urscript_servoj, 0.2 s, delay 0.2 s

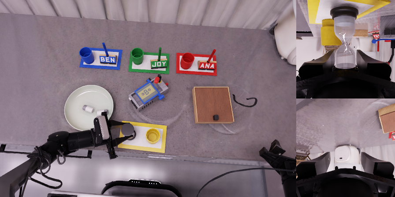R joints -34 47 -44 8 40 -9, 225 -429 198, 69 -39 -61, 49 87 -1, 67. L joints -13 94 -35 77 -55 -38, 280 50 84, 31 -89 -34, 95 32 2, 39. Camera 152 -26 762, 35 1 -94, 5 -100 1
servoj([-0.5903, 0.8283, -0.7699, 0.1348, 0.7014, -0.1649]) # right
rq_move(56) # right
servoj([-0.2334, 1.6378, -0.6055, 1.3357, -0.9640, -0.6587]) # left
rq_move(140) # left

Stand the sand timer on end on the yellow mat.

servoj([-0.5827, 0.8459, -0.7739, 0.1204, 0.7183, -0.1508]) # right
rq_move(53) # right
servoj([-0.2313, 1.6522, -0.6027, 1.3351, -0.9738, -0.6572]) # left
rq_move(255) # left
